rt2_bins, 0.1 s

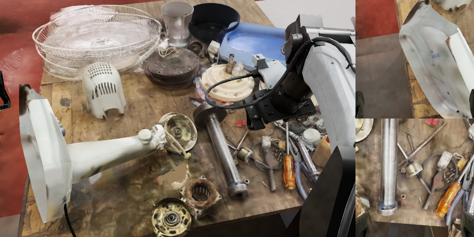R 319 -265 205, 30 7 -95, 26 -97 1, 83. L 276 277 321, 48 2 -88, 2 -100 -1, 98. Camera -99 -53 681, 67 -3 -74, -4 -100 0

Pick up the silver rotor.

0 131 129 120 127 132 135 55 128 128 128 128 128 128 0
